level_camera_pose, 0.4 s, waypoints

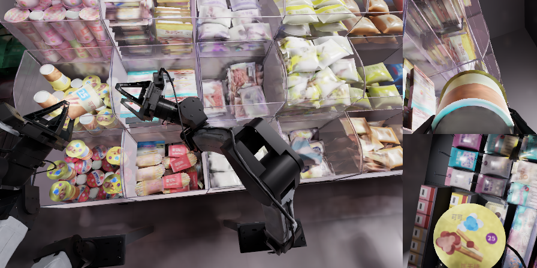R -188 414 287, -93 -30 19, -26 94 21, 98. L -306 392 226, 41 -1 91, 28 -95 -14, 45. Camera 705, 4 92 40, 100 -4 0
R453603322407470519474594521098 L424598307541499591528405486045

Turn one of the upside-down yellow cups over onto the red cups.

R450603323408466520470593520098 L424597306540497592526405485034
